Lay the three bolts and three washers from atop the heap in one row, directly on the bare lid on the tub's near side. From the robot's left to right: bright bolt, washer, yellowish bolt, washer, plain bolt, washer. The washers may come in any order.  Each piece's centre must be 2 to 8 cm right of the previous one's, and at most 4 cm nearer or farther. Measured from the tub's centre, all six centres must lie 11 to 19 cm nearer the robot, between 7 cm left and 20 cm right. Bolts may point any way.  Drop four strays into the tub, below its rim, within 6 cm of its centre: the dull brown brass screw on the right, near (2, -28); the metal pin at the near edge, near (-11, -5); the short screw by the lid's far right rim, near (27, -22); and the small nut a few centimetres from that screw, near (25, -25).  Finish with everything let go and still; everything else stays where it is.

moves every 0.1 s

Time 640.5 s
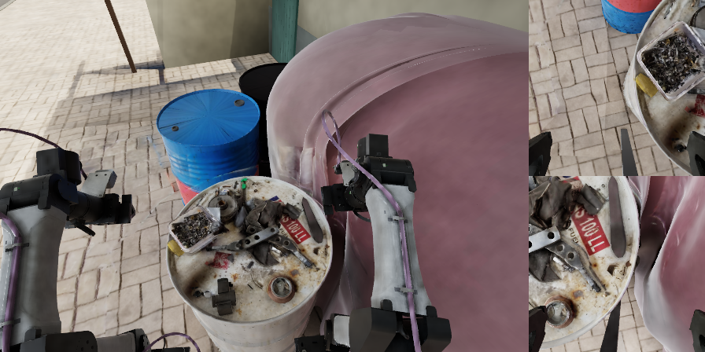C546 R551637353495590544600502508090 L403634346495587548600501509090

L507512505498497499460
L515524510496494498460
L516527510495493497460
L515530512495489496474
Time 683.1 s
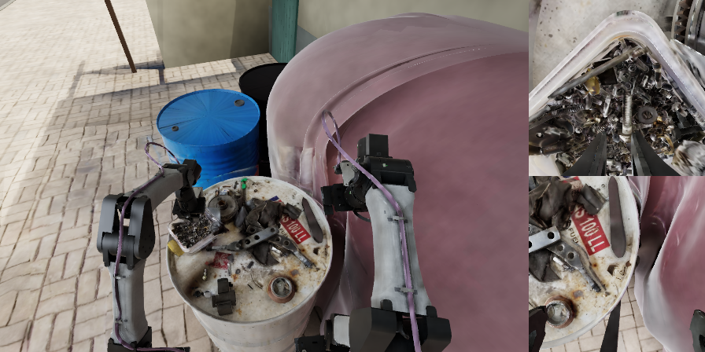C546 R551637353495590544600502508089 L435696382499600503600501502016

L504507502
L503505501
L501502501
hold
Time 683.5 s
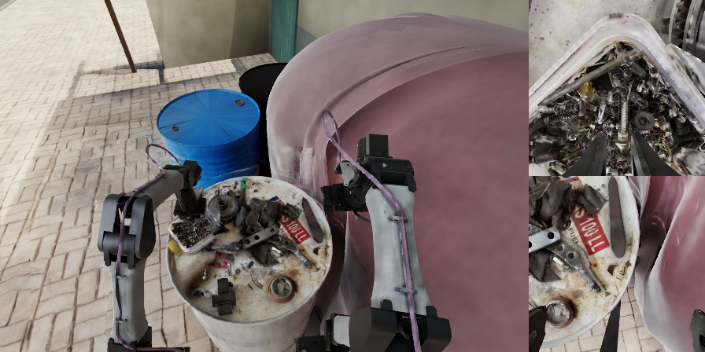C546 R551637353495590544600502508089 L436697382500600504600500502016

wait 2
L501503499499500500500
L501506498498500500500
L501507497
L501508497497500499500
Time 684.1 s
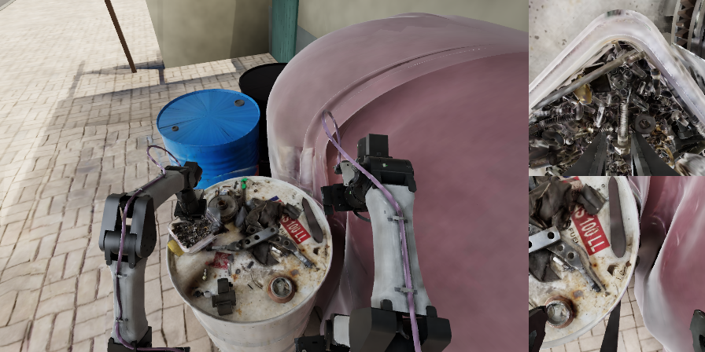C546 R551637353495590544600502508089 L436699381500600502600500502016

L501508497
L501506498498500500500
L500506498498500500500
L500507498498500500500
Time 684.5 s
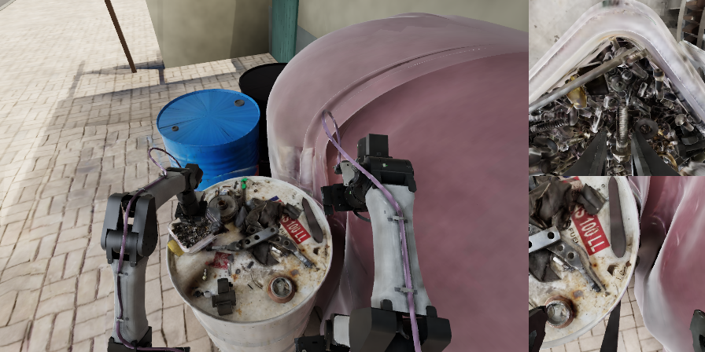C546 R551637353495590544600502508089 L436701381501600500600499502016

L500505498
L500506498498500501500
L499507498497500501500
L499506498
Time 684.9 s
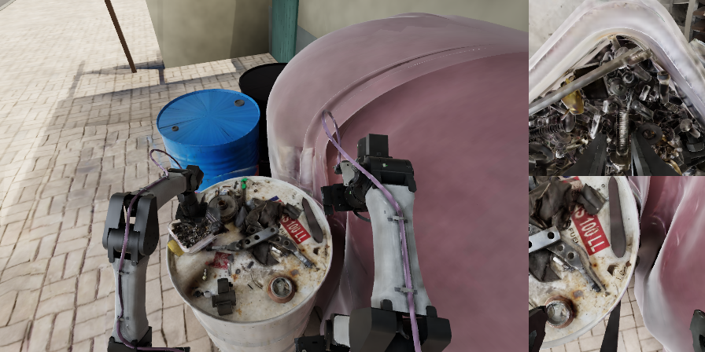C546 R551637353495590544600502508089 L436703380501600498600499502016

L500500500500500500500
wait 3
L500500500500500500495
L500500500500500500495
L500500500500500500494
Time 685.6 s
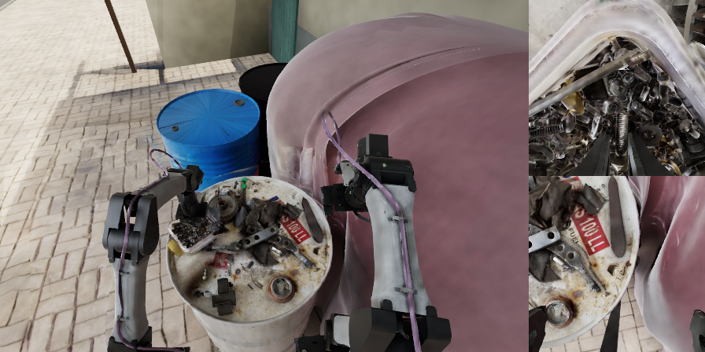C546 R551637353495590544600502508089 L436703381501600499600499502010

L500500499500500500495
L500500499499500500495
L499500499499500501495
L499500499499500501495
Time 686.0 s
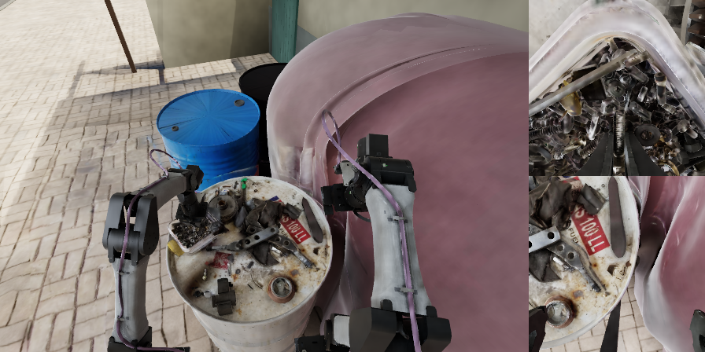C546 R551637353495590544600502508089 L437703381501600499600499501007

L499500499500500501495
L499500499500500501506
hold
hold
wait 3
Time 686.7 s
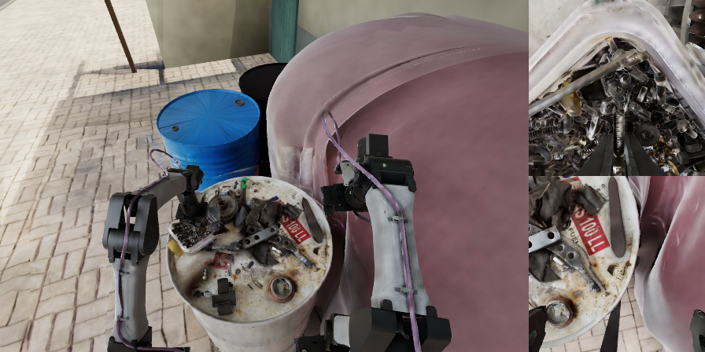C546 R551637353495590544600502508089 L437703381501600499600499501007

L499481499500500500490
L500461499501499500494
L498446486503499501494
L497435477506499500494
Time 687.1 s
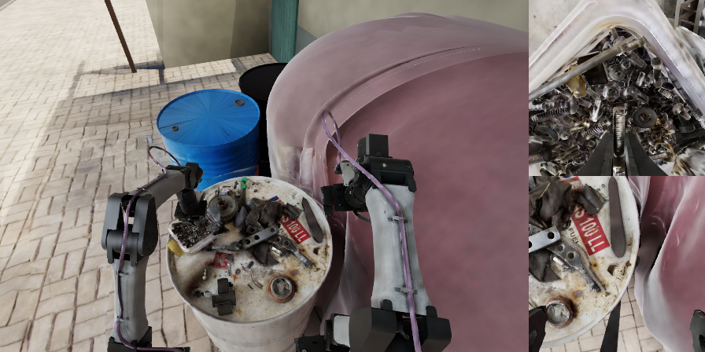C546 R551637353495590544600502508089 L436697379501600498600499501007

L495445463507499500494
L493461457507498501494
L494480457505498501494
L496489462506498501494
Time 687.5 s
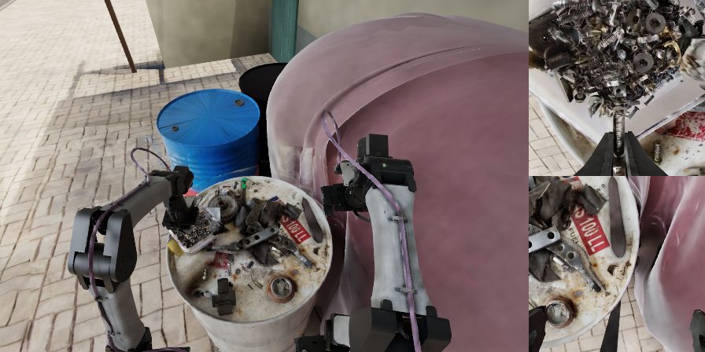C546 R551637353495590544600502508089 L434688362500600500600500502007

L498489467508498500494
L498486469510498500494
L497486471511498500494
L497489470511498500494
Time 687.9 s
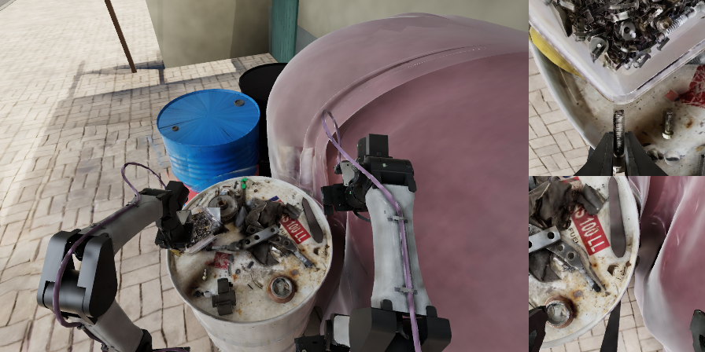C546 R551637353495590544600502508089 L433688348500600503600500502007

L497493470510498500494
L498507480510498500494
L500519490510498500494
L500526498509497500494
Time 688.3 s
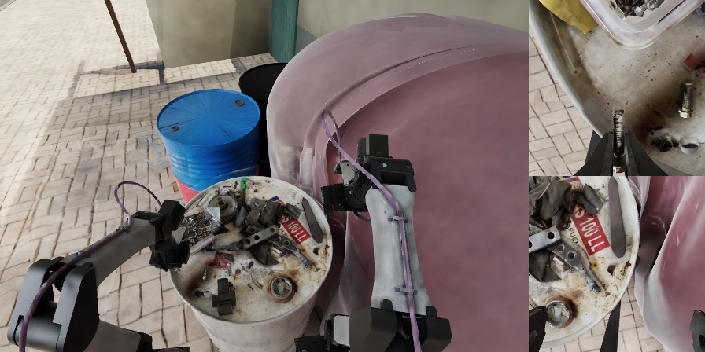C546 R551637353495590544600502508089 L431694336499600505600501503007

L502528506510498500494
L503526515512498499494
L504521519512498499494
L504517519511498499494
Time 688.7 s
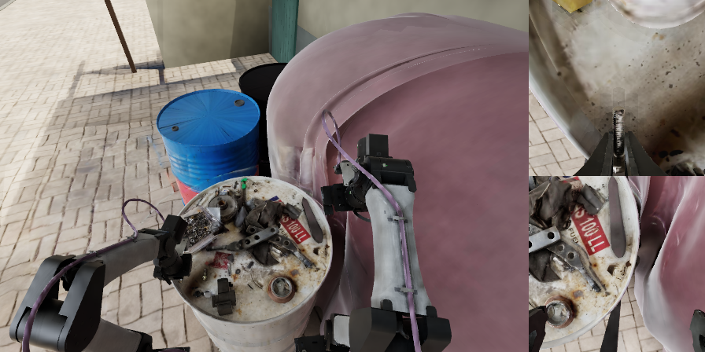C546 R551637353495590544600502508089 L431705335499600509600501504007

L504510518509498499494
L503506516508498499494
L503502514506499500494
L502501510504499500494
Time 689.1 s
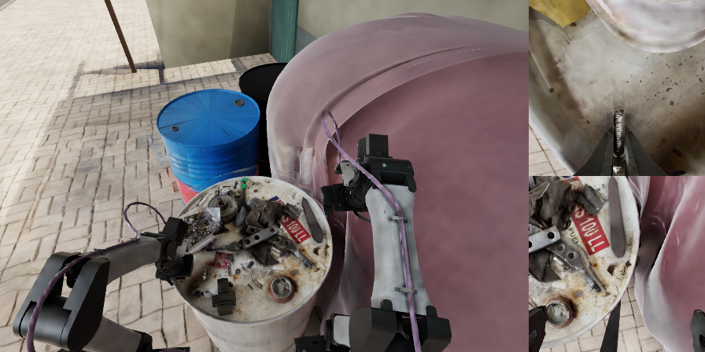C546 R551637353495590544600502508089 L431707336499599512600501504007

L502501509504499500521
L502501509504499500521
L502501508503499500516
L501497508503499500500
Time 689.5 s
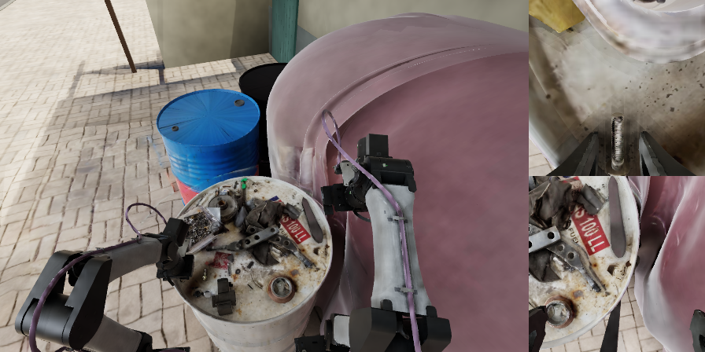C546 R551637353495590544600502508089 L431708337499599513600500504027

L501497507503498500500
L501497507503498500500
L501479507502494499500
L501461507501491499500
L502440512501485498500
L503426515501480497500
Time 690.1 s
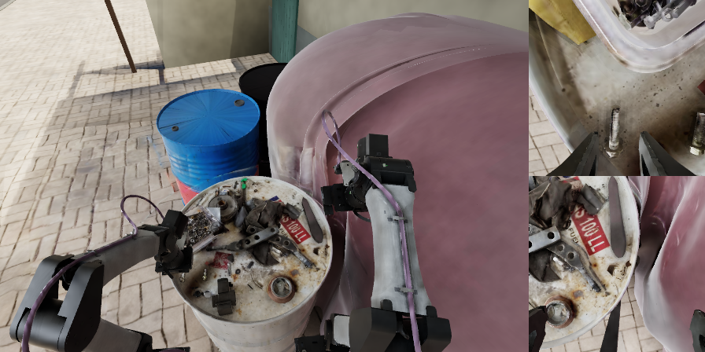C546 R551637353495590544600502508089 L432698340499599515599499512027

L504441521498478498500
L505463524494479498500
L506481527492480498500
L506492531493481498500
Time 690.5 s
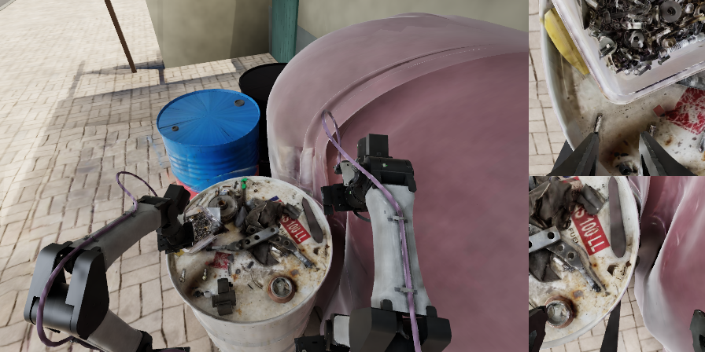C546 R551637353495590544600502508089 L434687351499599511595498530027

L508491536496481498500
L509491540497481497500
L506491529498486497500
L506495528498486497500
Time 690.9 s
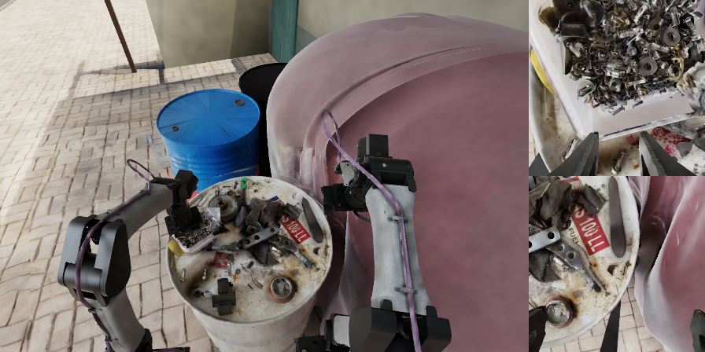C546 R551637353495590544600502508089 L437687363498600508590498543027

L506497529497485497500
L508498536498484497500
L506498528499486498500
L503504514498488498500
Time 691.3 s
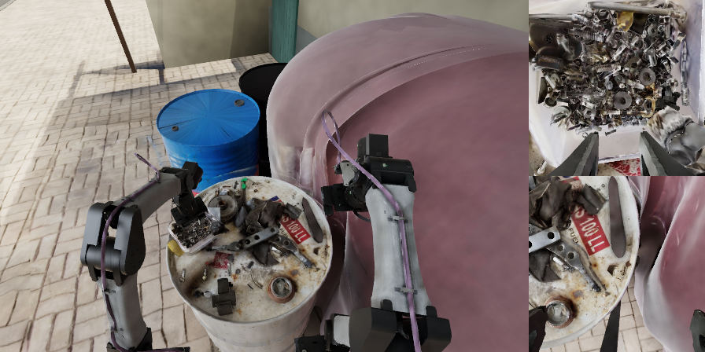C546 R551637353495590544600502508089 L439689373499600506584498554027

L501508506498490498500
L501511505499491498500
L501511507500492498500
L502509507501493498500
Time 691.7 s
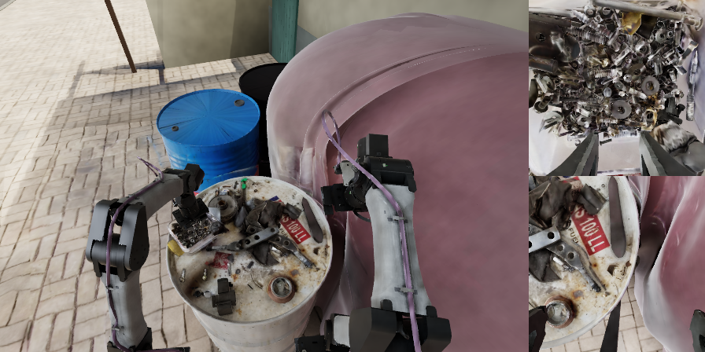C546 R551637353495590544600502508089 L439693373499600504581499559027

L501509506500494498500
L501509505500494499500
L501508505500495499500
L501508505500495499500
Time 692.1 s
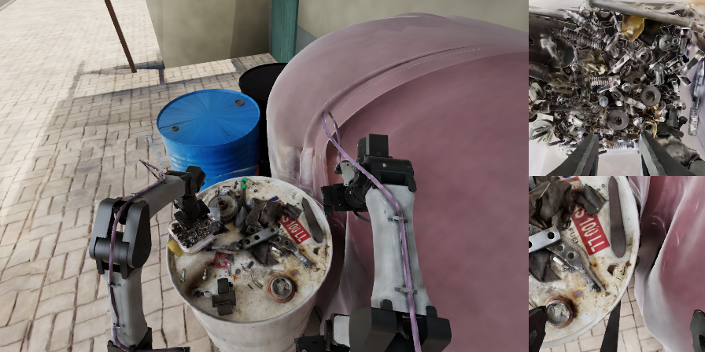C546 R551637353495590544600502508089 L439696374499600503578499562027

L501507505500495499500
L500505504500496499500
L500502503501497499500
L500500502501497499500
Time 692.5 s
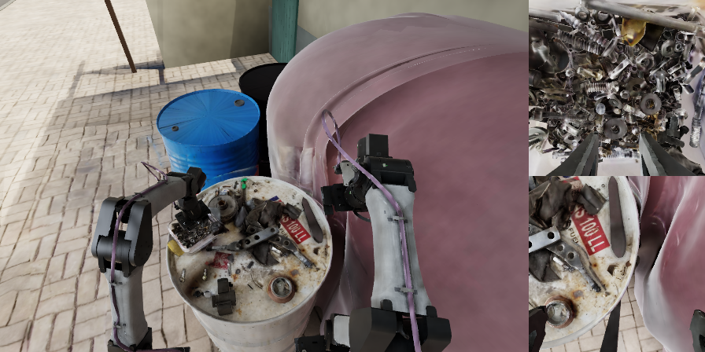C546 R551637353495590544600502508089 L439698375499600503577499563027

L500499502
L500497503
L500497503
L500497503
L500497503
L500497503
L500497503
L500497503
L500497503
L500497503
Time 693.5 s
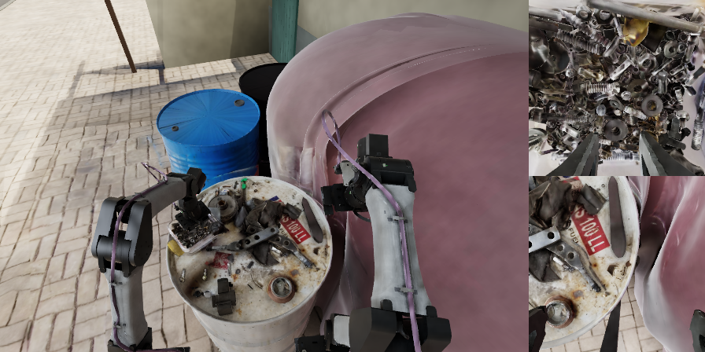C546 R551637353495590544600502508089 L439699375499600503577499564027

L500497503
L501497502
L501497502
L501497502
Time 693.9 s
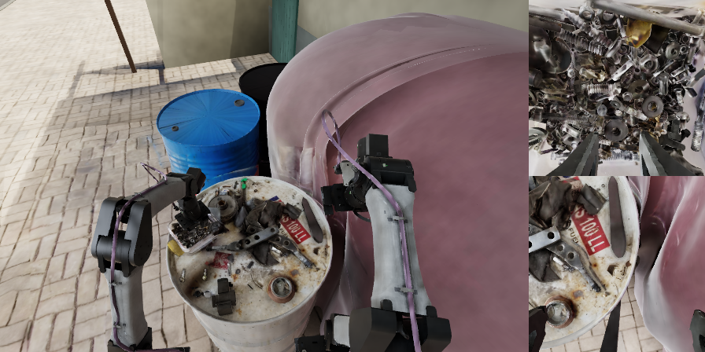C546 R551637353495590544600502508089 L439699375500600503576498565027

L501497502
L501497502
L501497502
L501497502
L501498501
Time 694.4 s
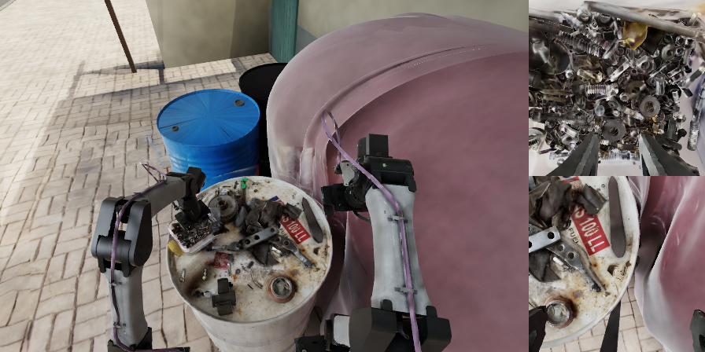C546 R551637353495590544600502508089 L439698375500600504576498565027

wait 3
L500501498498501499500
L500504496497501499500
L500504495497501499500
L499508494496501500500
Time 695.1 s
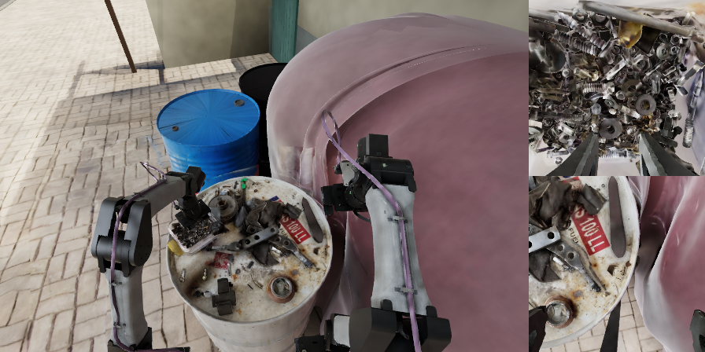C546 R551637353495590544600502508089 L440698376501600504576497565027

L498510494495501501500
L498510494495501501500
L498511494495501501500
L498510494496501501500
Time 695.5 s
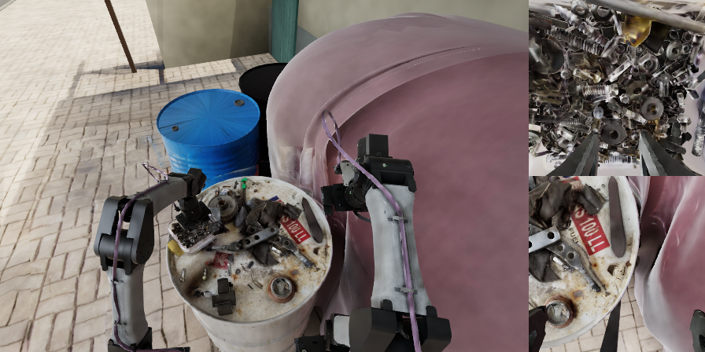C546 R551637353495590544600502508089 L440700375501600501576499565027

L498508495497501501500
L498509494496501501500
L498511494496501501500
L498511494496501501500
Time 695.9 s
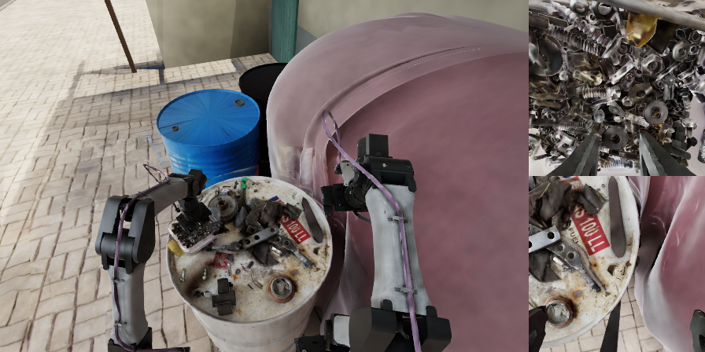C546 R551637353495590544600502508089 L439701374500600499576500565027

L498512494496501501500
L498512493495501501500
L498511494496501501500
L498512493496501501500
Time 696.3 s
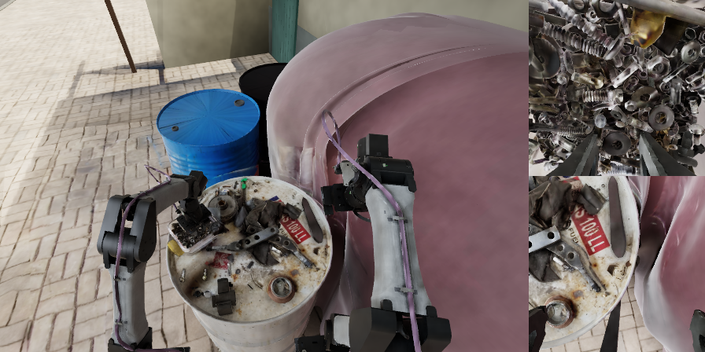C546 R551637353495590544600502508089 L439703374500600498576501565027

L500500500500500500500
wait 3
L500500500500500500495
L500500500500500500495
L500500500500500500495
L500501500500500500495
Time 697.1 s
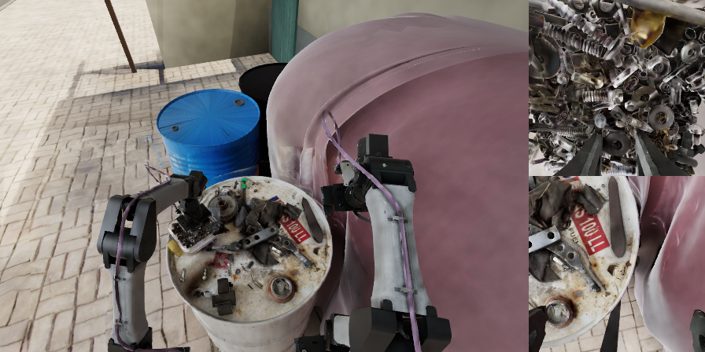C546 R551637353495590544600502508089 L439703374500600498576501565021

L500500500500500500495
L500501500500500500495
L500500500500500500495
L500500500500500500495
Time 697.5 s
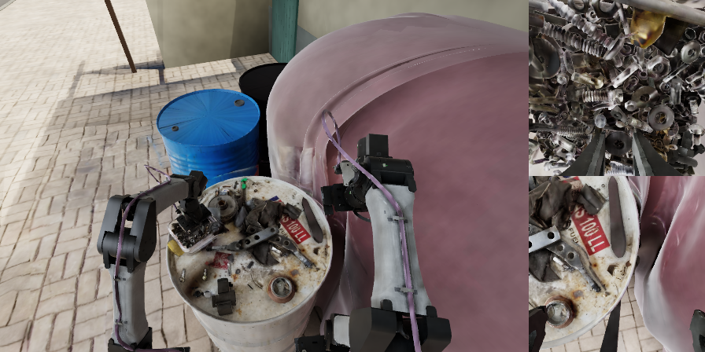C546 R551637353495590544600502508089 L439703374500600498576501565017

L500500500500500500495
L500500500500500500508
hold
hold
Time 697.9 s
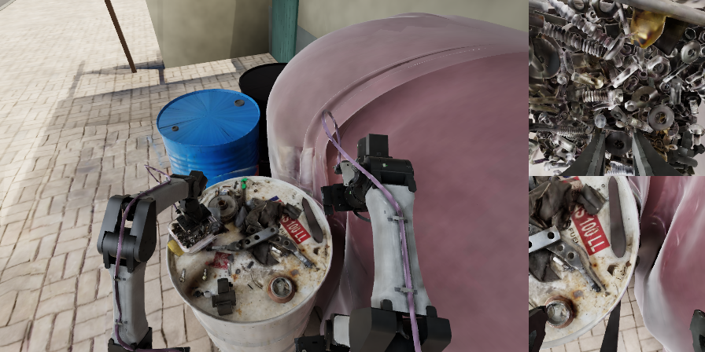C546 R551637353495590544600502508089 L439703374500600498576501565017

hold
L500485500500502500506
L500471500500505500500
L500464499500506500500
L504460488500508501500
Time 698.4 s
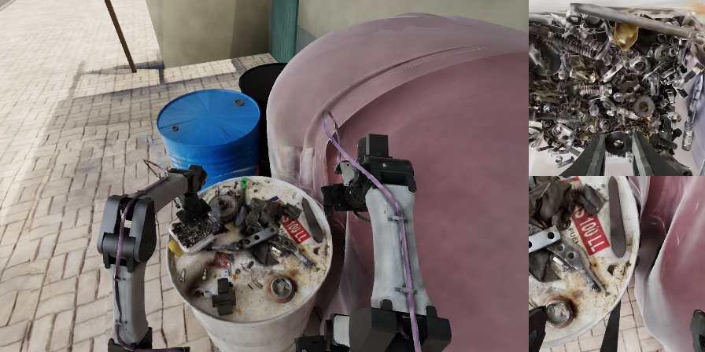C546 R551637353495590544600502508089 L440697376500600499577500564017

L507457476499511501500
L508457472500511501500
L515468465500512501500
L518482459500512501500
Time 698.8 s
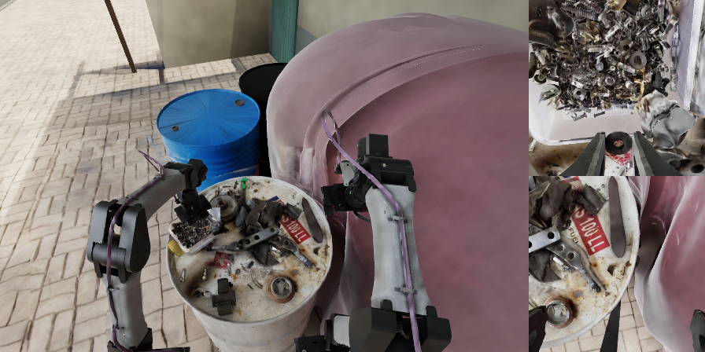C546 R551637353495590544600502508089 L443686370501600501582499557017

L518493453498512501500
L519497454499512502500
L519496459501512501500
L520495463503511500500
